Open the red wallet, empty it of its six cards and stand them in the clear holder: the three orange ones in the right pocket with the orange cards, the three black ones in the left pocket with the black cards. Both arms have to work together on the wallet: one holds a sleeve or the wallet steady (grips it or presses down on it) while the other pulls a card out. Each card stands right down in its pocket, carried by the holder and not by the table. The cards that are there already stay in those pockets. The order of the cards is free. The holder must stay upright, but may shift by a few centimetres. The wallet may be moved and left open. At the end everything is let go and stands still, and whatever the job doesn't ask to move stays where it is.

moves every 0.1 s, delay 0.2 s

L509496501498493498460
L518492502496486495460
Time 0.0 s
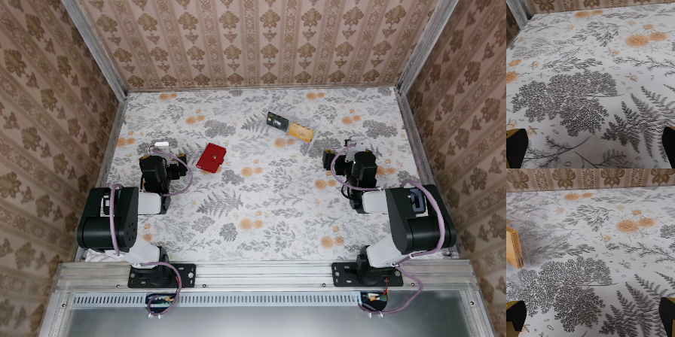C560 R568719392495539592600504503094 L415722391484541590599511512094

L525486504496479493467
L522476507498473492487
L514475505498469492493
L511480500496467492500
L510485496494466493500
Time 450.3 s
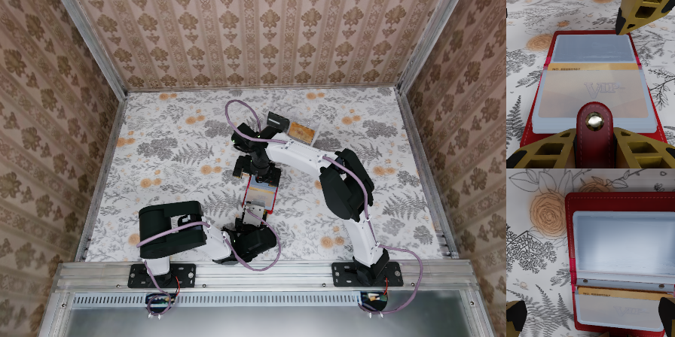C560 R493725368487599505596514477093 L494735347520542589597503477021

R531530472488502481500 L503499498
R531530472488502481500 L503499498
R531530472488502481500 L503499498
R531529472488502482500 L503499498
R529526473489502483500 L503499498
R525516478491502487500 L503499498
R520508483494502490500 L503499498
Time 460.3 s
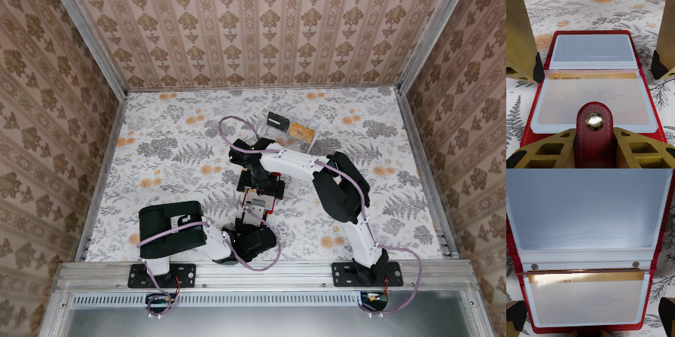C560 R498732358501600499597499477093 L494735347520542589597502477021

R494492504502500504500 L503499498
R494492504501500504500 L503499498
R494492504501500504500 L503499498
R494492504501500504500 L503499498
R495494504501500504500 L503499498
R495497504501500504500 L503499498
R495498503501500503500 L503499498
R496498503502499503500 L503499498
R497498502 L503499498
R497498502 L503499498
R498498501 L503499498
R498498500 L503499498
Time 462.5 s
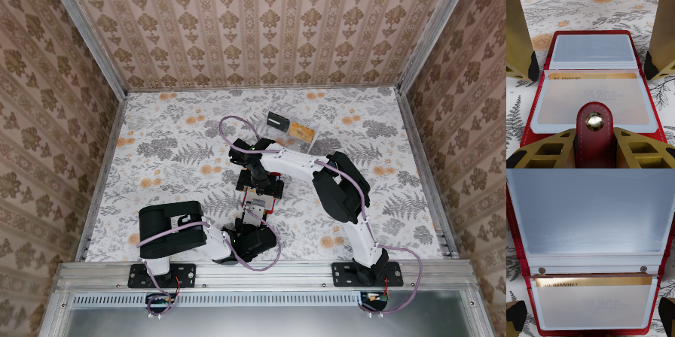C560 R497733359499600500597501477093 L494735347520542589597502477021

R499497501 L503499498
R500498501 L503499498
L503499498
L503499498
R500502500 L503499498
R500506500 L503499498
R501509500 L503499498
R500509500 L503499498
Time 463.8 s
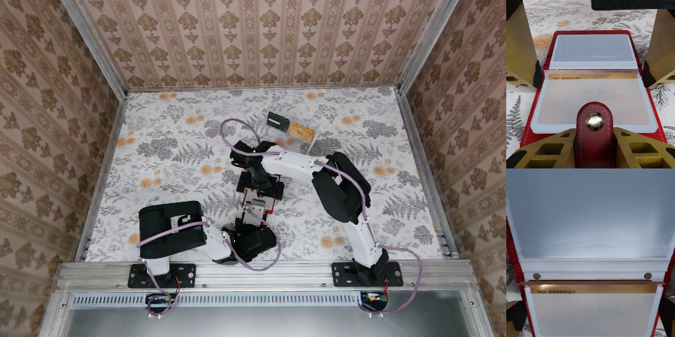C560 R497735359497600501597503477093 L494735347520542589597502477021

R501509500 L503499498
R500509501 L503499498
R500508501 L503499498
R501507500 L503499498
R501507500 L503499498
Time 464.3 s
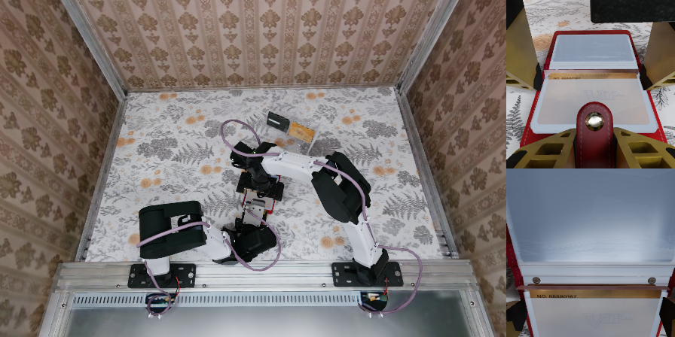C560 R497736359497600501597504477093 L494735347520542589597502477021

R502507499 L503499498
R502507499 L503499498
R502507499 L503499498
R502507499 L503499498
R502507499 L503499498
R502507499 L503499498
R502507499 L503499498
R502507499 L503499498
R502507499 L503499498
R502506499 L503499498
R502506499 L503499498
R502506499 L503499498
R502506499 L503499498
R503506499 L503499498
R503505499 L503499498
R503505498 L503499498
R503505498 L503499498
R503505498 L503499498
R503505498 L503499498
R503505498 L503499498
R503505498 L503499498
R503505498 L503499498
R503505498 L503499498
R503505498 L503499498
R503505498 L503499498
R503505498 L503499498
R503505498 L503499498
R503505498 L503499498
R503505498 L503499498
R503502498 L503499498
R503500498 L503499498
R502497498 L503499498
R502495498 L503499498
R502495498 L503499498
R502495498 L503499498
R502495498 L503499498
R502495498 L503499498
R502495498 L503499498
R502495498 L503499498
R502495498 L503499498
R502495498 L503499498
R502495498 L503499498
R502495498 L503499498
R502495498 L503499498
R502495498 L503499498
R502495498 L503499498
R502495498 L503499498
R502495498 L503499498
R502495498 L503499498
R502495498 L503499498
R502495498 L503499498
R502495498 L503499498
R502495498 L503499498
R502495498 L503499498
R500495500 L503499498
R497495502 L503499498
R496495503 L503499498
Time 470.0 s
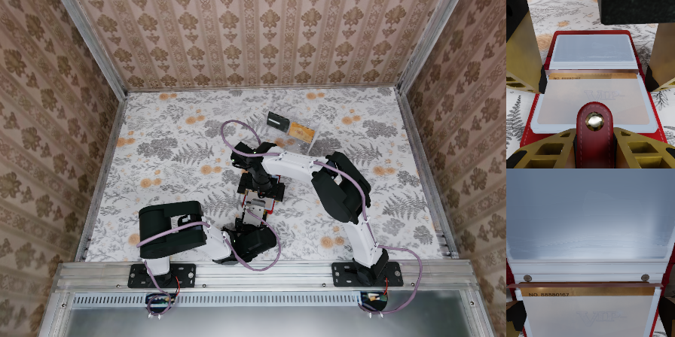C560 R498736358498600500597501478093 L494735347520542589597502477021

R496496504 L503499498
R496496504 L503499498
R495496504 L503499498
R495496504 L503499498
R495496504 L503499498
R495496504 L503499498
R495496504 L503499498
R495496503 L503499498
R496497503 L503499498
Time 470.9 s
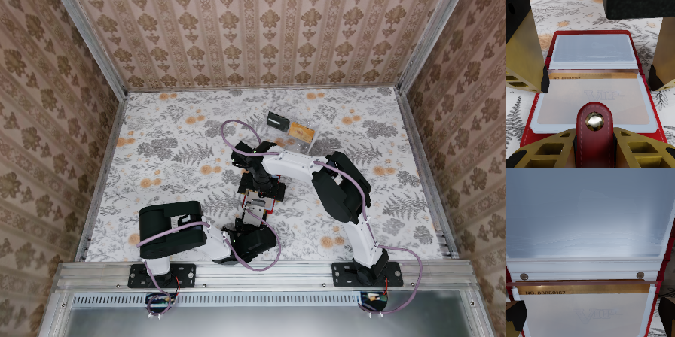C560 R498735358499600499597501477093 L494735347520542589597502477021

R497498502 L503499498
R497498501 L503499498
R498499501 L503499498
R498499501 L503499498
R498499501 L503499498
R498499501 L503499498
R498499501 L503499498
R498499501 L503499498
R498499501 L503499498
R498499501 L503499498
R498499501 L503499498
R497499502 L503499498
R497499502501500502500 L503499498
R496499502 L503499498
R496500503502500503500 L503499498
R497500502 L503499498
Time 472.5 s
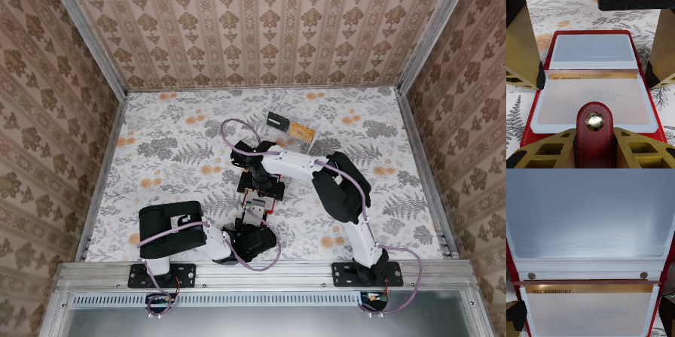C560 R498735358498600500597502477093 L494735347520542589597502477021

R498500502 L503499498
L503499498
L503499498
L503499498
L503499498
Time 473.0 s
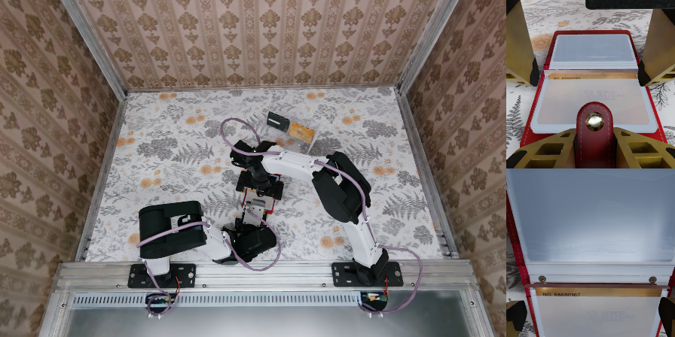C560 R496735359496600501597504477093 L494735347520542589597502477021

R502500499 L503499498
R502500498 L503499498
R502499499 L503499498
R501498500 L503499498
R500497500 L503499498
R500497500 L503499498
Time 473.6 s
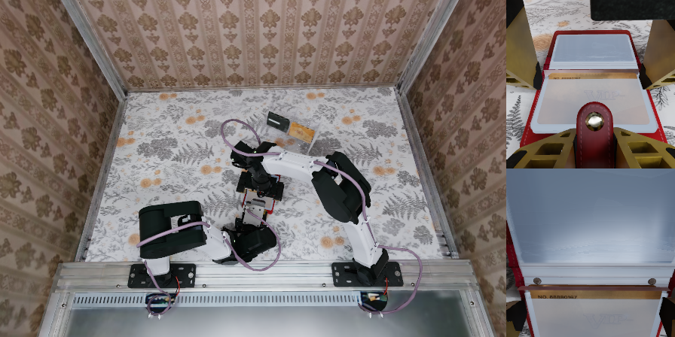C560 R497736359496600501597504477093 L494735347520542589597502477021

R500497500 L503499498
R500497500 L503499498
R500497500 L503499498
R500497500 L503499498
R500497500 L503499498
R500497500 L503499498
R500497500 L503499498
R501498500 L503499498
L503499498
L503499498
L503499498
L503499498
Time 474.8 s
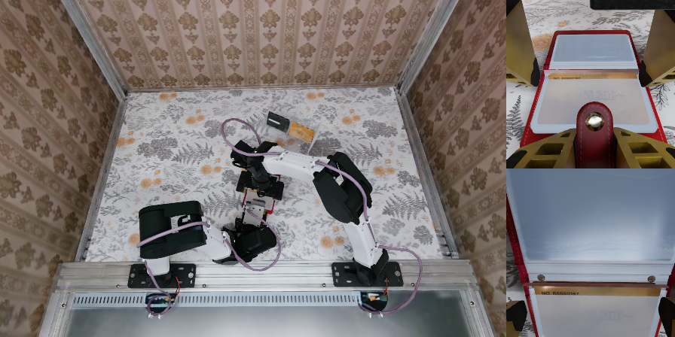C560 R497735359496600502597505477093 L494735347520542589597502477021

L503499498
R501501499 L503499498
L503499498
R501501499 L503499498
R499501500 L503499498
R499502500500500500500 L503499498
R499503500 L503499498
R500504500499500499500 L503499498
R500505499 L503499498
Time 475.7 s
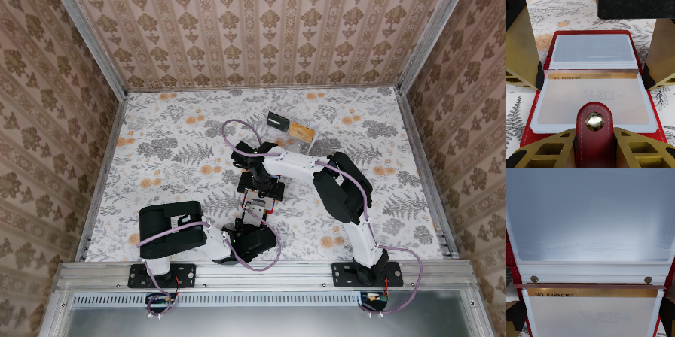C560 R497736359496600501597504477093 L494735347520542589597502477021

R501506499 L503499498
R501507499498500498500 L503499498
R501508499 L503499498
R501508499 L503499498
R501508499 L503499498
R501508499 L503499498
R501508499 L503499498
R501508499 L503499498
R501508499 L503499498
R501508499 L503499498
R501508499 L503499498
R501508499 L503499498
R501507499 L503499498
R500506499 L503499498
R500505499 L503499498
R500505499 L503499498
R500505499 L503499498
R500505499 L503499498
R500505499 L503499498
R500505499 L503499498
R500504499 L503499498
R500504499 L503499498
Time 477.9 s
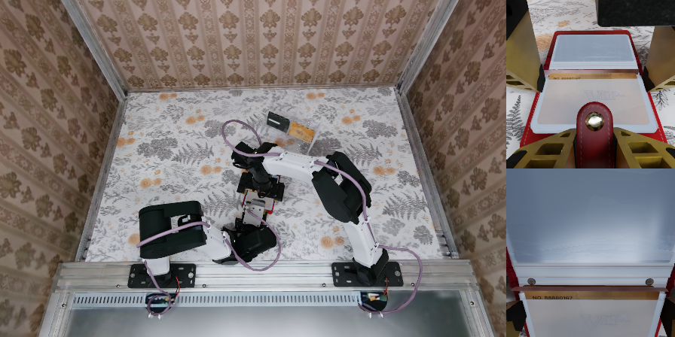C560 R497736359496600500597504477093 L494735347520542589597502477021

R500504499 L503499498
R501504499 L503499498
R502498499501500503495 L503499498
R503492499502500507495 L503499498
R505486498503500510494 L503499498
R506480498504500513500 L503499498
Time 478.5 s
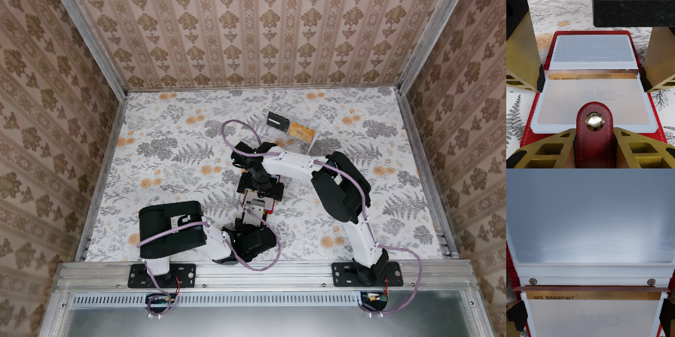C560 R497736359496600500597504477091 L494735347520542589597502477021

R509479499505500516490 L503499498
R508479500507500519490 L503499498
R501478503507499518490 L503499498
R497478505508499518490 L503499498
R495479506509498519490 L503499498
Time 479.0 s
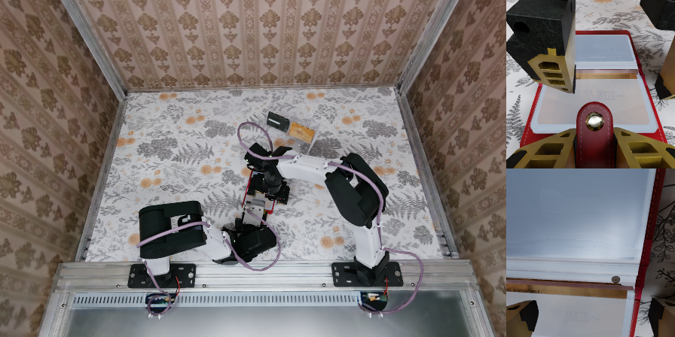C560 R503737356485599500596514475076 L494735347520542589597502477021

R497478504509499520490 L503499498
R495480505508499516494 L503499498
R492481506507499512500 L503499498
R491483506507498509500 L503499498
R493484505506498508500 L503499498
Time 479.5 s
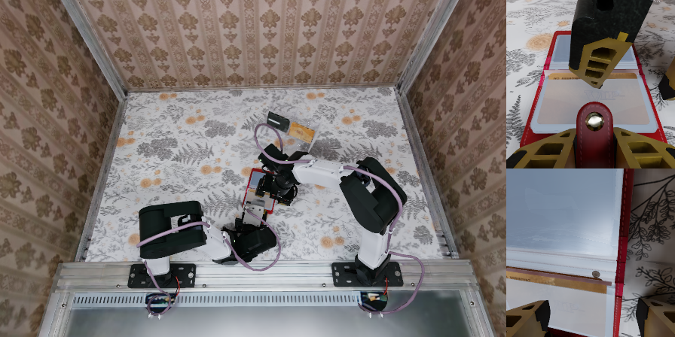C560 R505736356472596502593527476060 L494735347520542589597502477021

R494485504506499507500 L503499498
R495486503505499506500 L503499498
R495486503505499506500 L503499498
R495487503505499506500 L503499498
R495487503505499506500 L503499498
